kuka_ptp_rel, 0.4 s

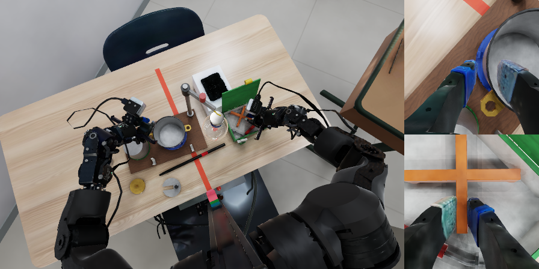R joints 13 50 -45 57 30 32 -1, 271 -248 24, 43 41 -81, 69 -73 0, 7. L joints -44 -32 54 63 -56 -33 44, 370 88 130, 26 -56 -79, -80 -58 15, 19. Camera 144 1 770, 18 -8 -98, -41 -91 0

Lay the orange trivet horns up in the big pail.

R: PTP_REL {A1 -1.51, A2 6.82, A3 -0.20, A4 10.55, A5 7.14, A6 -2.00, A7 -5.09}
R: GRIP(0.0)
L: GRIP(20.3)
